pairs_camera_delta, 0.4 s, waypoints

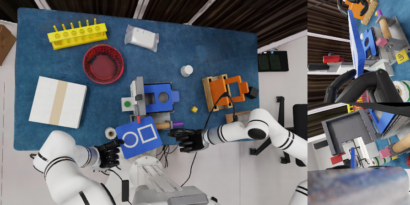R 66 117 789, -91 -40 4, -14 41 90, 32, tips -11 96 120, -29 122 146, -26 72 85, -38 80 64, -56 81 57. L -108 141 738, 58 -64 50, -27 43 86, 8, tips 19 99 104, 47 114 133, 41 79 83, 54 82 67, 68 86 54. Camera 949, 25 -6 -97

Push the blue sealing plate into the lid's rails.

R: position x=-26 y=+15 z=-5 rotation rx=-2.1 ry=-7.8 rz=+2.8 grip=+6 index index_x=+0 index_y=+0 index_z=+0 | L: rotation rx=-0.1 ry=+0.0 rz=+0.0 grip=-8 thumb thumb_x=+0 thumb_y=+0 thumb_z=+0 index index_x=+0 index_y=+0 index_z=+0 middle middle_x=+0 middle_y=+0 middle_z=+0
